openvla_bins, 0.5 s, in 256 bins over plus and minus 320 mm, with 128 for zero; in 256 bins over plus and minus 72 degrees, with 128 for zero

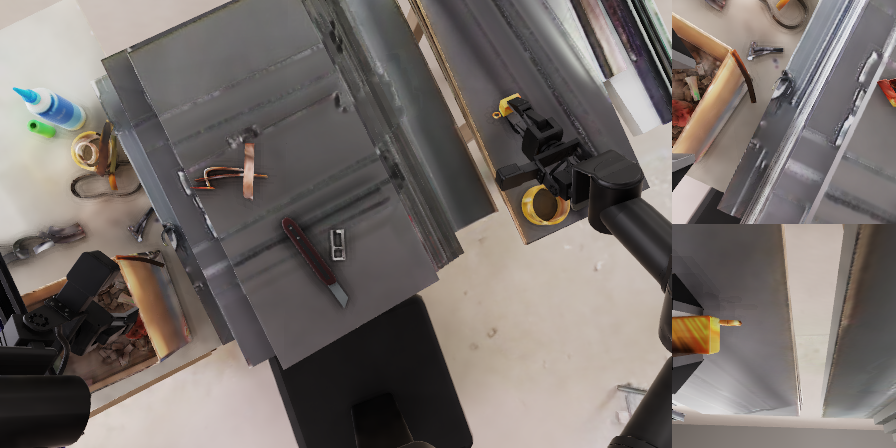R 385 -245 1040, -36 -76 53, -18 -50 -84, 28. L -363 128 793, 10 -13 99, 80 60 0, 63. Camera 1133, 3 -4 -100

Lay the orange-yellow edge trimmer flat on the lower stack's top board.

128 128 131 128 128 128 30 128 128 128 128 128 128 152
